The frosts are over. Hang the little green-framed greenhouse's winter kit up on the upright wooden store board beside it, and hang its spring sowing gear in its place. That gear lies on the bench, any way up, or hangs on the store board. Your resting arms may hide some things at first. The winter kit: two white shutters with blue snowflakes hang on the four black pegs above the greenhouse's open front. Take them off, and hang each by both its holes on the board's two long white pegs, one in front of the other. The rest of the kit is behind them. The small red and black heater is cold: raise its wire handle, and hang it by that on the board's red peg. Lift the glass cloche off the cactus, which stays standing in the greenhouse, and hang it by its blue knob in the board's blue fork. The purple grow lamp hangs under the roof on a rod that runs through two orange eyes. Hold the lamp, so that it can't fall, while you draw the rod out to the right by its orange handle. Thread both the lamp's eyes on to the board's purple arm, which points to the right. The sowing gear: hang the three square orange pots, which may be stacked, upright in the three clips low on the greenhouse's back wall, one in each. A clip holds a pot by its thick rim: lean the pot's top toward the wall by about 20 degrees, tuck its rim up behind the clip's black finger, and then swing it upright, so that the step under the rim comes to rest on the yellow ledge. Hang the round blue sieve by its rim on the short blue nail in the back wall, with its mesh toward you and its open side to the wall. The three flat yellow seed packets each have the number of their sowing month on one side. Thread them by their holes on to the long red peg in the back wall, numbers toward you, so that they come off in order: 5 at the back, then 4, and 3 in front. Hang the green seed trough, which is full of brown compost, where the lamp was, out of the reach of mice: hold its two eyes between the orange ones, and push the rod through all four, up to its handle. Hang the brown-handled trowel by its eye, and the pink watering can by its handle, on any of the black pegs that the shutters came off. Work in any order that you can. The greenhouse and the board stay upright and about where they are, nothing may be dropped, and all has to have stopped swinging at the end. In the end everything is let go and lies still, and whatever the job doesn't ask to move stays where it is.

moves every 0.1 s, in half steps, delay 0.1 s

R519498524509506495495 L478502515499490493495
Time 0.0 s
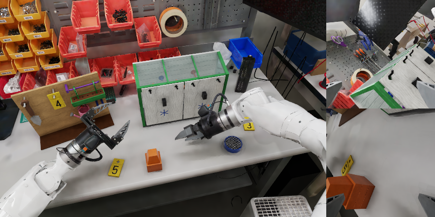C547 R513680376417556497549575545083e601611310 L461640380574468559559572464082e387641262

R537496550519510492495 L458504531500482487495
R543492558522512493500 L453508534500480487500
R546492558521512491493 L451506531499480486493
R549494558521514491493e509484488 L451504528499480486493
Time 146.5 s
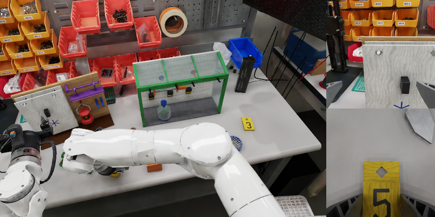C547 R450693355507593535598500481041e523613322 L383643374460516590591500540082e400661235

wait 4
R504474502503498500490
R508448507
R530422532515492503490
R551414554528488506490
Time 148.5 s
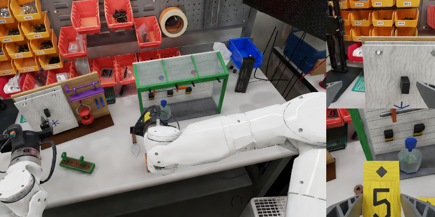C547 R486659382482559579598516510041e574589319 L383643374460516590591500540082e400661235

R550492522515498503490
R556488529521496504490
R576494532522498503490
R550494522514500502490
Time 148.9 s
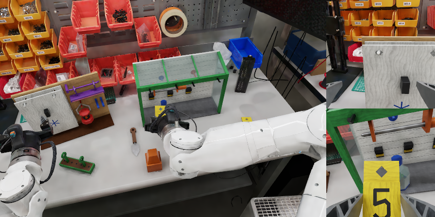C547 R496657387478547585597517516041e585591315 L383643374460516590591500540082e400661235

R549500520514502502490
R555494531521498504490
R573506534522500503490
R553506522512502503490
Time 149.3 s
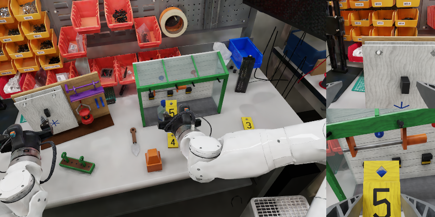C547 R506656393476534591597516519041e593594311 L383643374460516590591500540082e400661235

R547512521514502502490
R550504534522500503490
R568518541521504501490
R566514548523504500490
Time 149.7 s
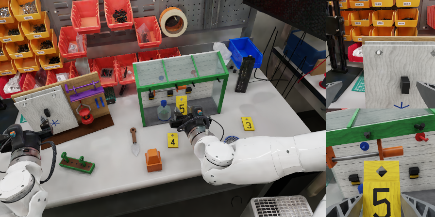C547 R516657399475521595596515522041e598598309 L383643374460516590591500540082e400661235

R559514553526504497490
R554514549523504497490
R542514553523506497490
R534506560525506496490
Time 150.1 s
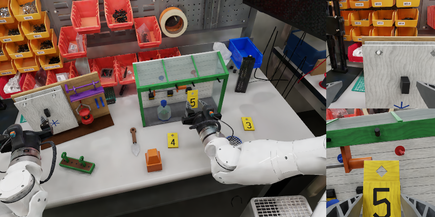C547 R527658409478503597597511522041e599604310 L383643374460516590591500540082e400661235

R528508555522504495490e491556515
R516506530512502496490e507548499
R517506528509504498490
R511496530512504499490
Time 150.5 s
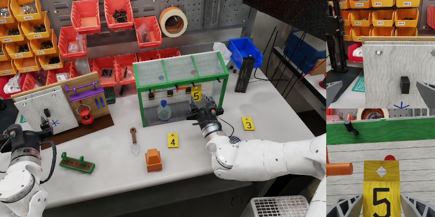C547 R531659418479491597598505521041e597612313 L383643374460516590591500540082e400661235

R506494531512502499490
R503494526509502498490e498532501
R505494522506502498490e505536496
R509498518506502501490
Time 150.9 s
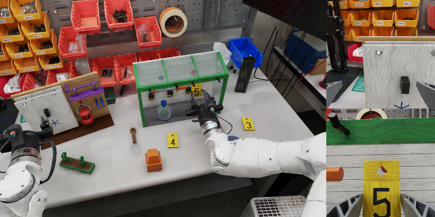C547 R531658423480485597598502521041e595617314 L383643374460516590591500540082e400661235

R510498515507502499490
R504496515506502498490
R502494516504502499490e500524497
R504494515e503528495
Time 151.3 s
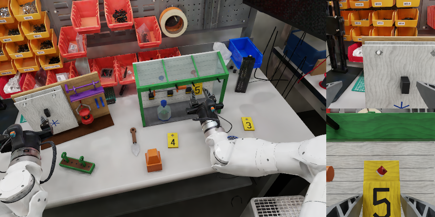C547 R532658426480482596598500520041e594620315 L383643374460516590591500540082e400661235

R509500508
R507500502
R503496500
R504494502
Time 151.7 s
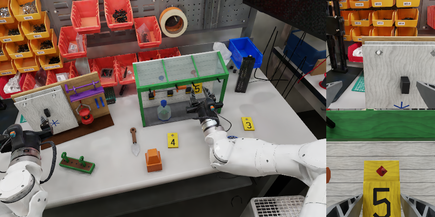C547 R532658427481481596598501520041e595623314 L383643374460516590592500540082e400661235

R503496500
R501496502
hold
hold
hold
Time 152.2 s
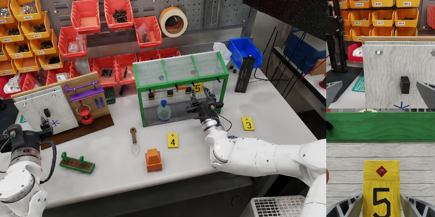C547 R533658427481481596598501519041e595623314 L383643374460516590592500540082e400661235

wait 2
R501500502504500499490
R501498504507500499490
R499506508
R494506512e499522498
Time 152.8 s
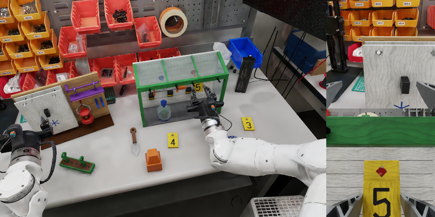C547 R533657428481478596598500519041e594624314 L383643374460516590592500540082e400661235

R494504512e502524496
R501504507
R504506505
R501504504
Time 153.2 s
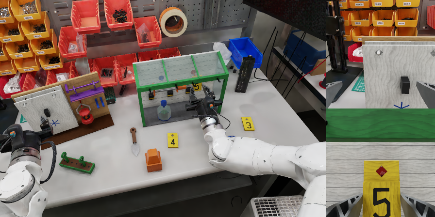C547 R532657430481478596598500519041e594627314 L383643374460516590592500540082e400661235

R498506504
R497506505e502518496
R497506505e502522493
R501508504
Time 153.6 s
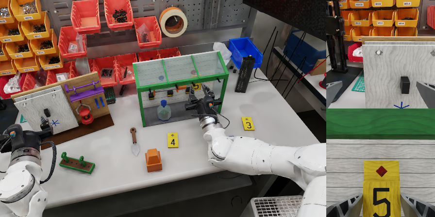C547 R532657431481478596598500519041e594628314 L383643374460516590592500540082e400661235

R501506504
R497504510
R496504514
R496502514
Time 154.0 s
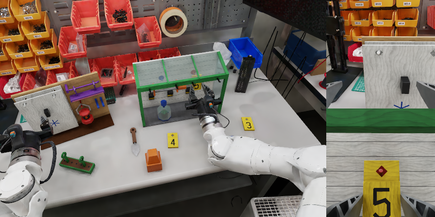C547 R532658433481478596598500519041e593630314 L383643374460516590592500540082e400661235

R496502514e494516499
R496502514e494518499
R497504512
R496502514
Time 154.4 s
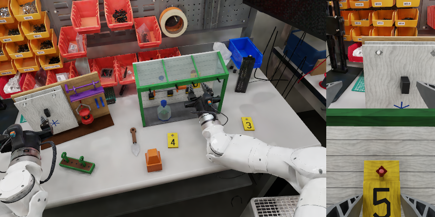C547 R531658436481478596598500519041e592632315 L383643374460516590592500540082e400661235

R496502514
R496502514
R496502514
R496502508
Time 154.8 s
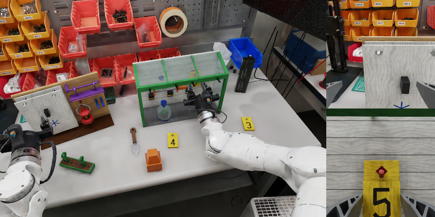C547 R531658439481478596598500519041e590633316 L383643374460516590592500540082e400661235

R497502502
Re502512496
Re502512496
hold
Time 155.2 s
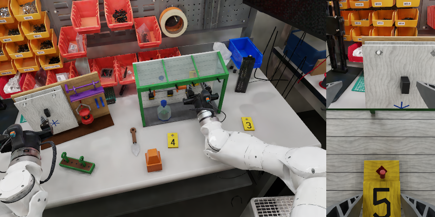C547 R530658439481478596598500519041e589634316 L383643374460516590592500540082e400661235

hold
hold
hold
hold
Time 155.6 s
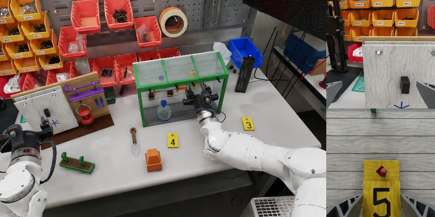C547 R530658439481478596598500519041e589634316 L383643374460516590591500540082e400661235

hold
hold
R501504502
R501506502
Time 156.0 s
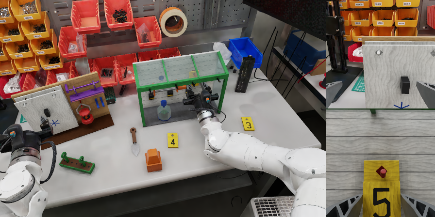C547 R531658439481478596598500519041e589634315 L383643374460516590592500540082e400661235

R500504500500500500514
R496500498498500501512
R496500498500500503510
hold
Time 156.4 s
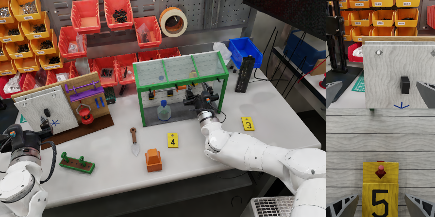C547 R531659439481478596598500519051e589635315 L383643374460516590592500540082e400661235

hold
hold
R504506476
R507512451
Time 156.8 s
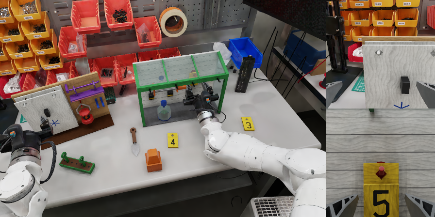C547 R531659439482477596598501519052e590634315 L383643374460516590592500540082e400661235

R504522433489498499500
R498528430479500499500
R499508457487500500500
R488506469482500499500
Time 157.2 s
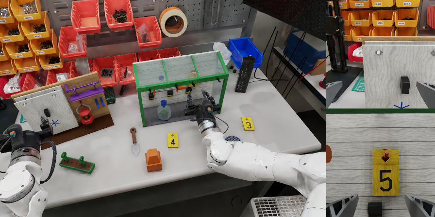C547 R531664427482486597598501519052e597632311 L383643374460516590592500540082e400661235

R480518465469502499500
R467510455464500500500
R470506455463500498500
R470502455464500500500
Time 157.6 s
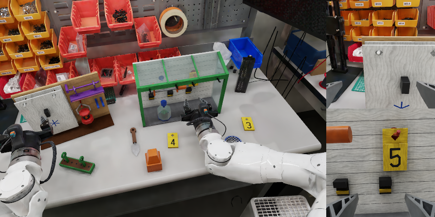C547 R527669419483510598599504517052e600628309 L383643374460516590592500540082e400661235

R470500455466500499500
R470502455465502497500
R469500458465502497500
R465498459465500497500
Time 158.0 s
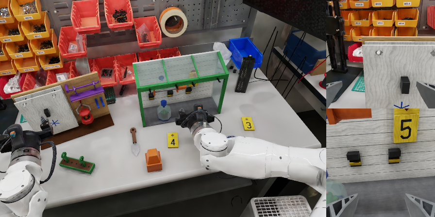C547 R522673410485537592599506513052e601622309 L383643374460516590592500540082e400661235

R468498459466500496500
R466496460468502498500
R467498462465502497500
R470498465465502497508
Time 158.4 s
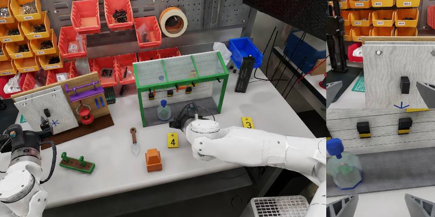C547 R517676400488561578599506510052e597617313 L383643374460516590592500540082e400661235

R472498468466502496508
R472500468465502494505
R474500470465504494500
R473498473466504496500
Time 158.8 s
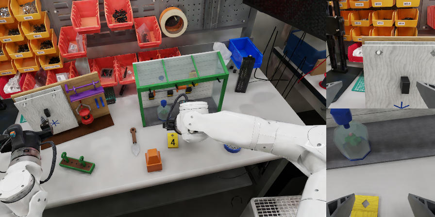C547 R512678392492581558600505506059e590613318 L383643374460516590592500540082e400661235

R476500473466504496500
R484496487480502498500
R485496491483502498500e467468510
R488502484478502497500e463466511
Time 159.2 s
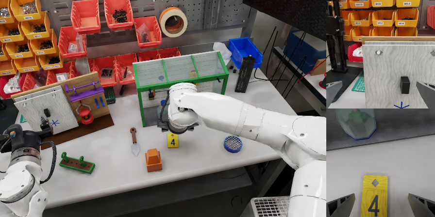C547 R508679386495591540600503504059e581610322 L383643374460516590592500540082e400661235

R490496490482502496500
R493496495489502496500
R492500493488502497500
R493500491486502498500
